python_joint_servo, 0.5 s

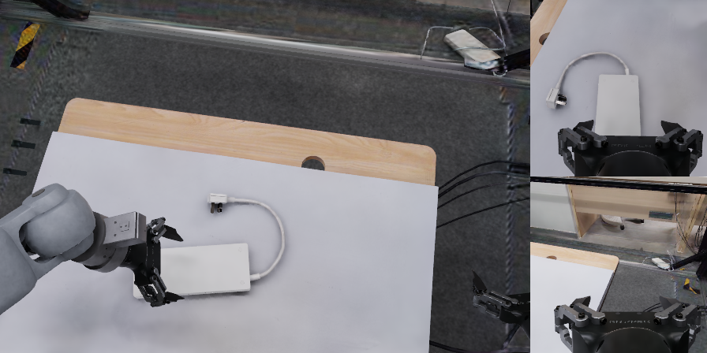R joints -97 58 41 106 22 -23 -19, 422 -351 145, 78 20 -59, 25 -97 0, 102. L joints 60 -33 8 -102 -7 29 49, 351 177 90, 10 -47 -88, -98 -22 0, 102. Camera 108 -3 1130, 39 6 -92, 15 -99 0
right.servo_j([-1.696, 1.014, 0.721, 1.848, 0.380, -0.406, -0.328])
right.gripper.move(0.102)
left.servo_j([1.054, -0.567, 0.137, -1.780, -0.122, 0.511, 0.852])
left.gripper.move(0.102)

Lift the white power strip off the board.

left.servo_j([0.984, -0.678, 0.207, -1.653, -0.050, 0.482, 0.861])
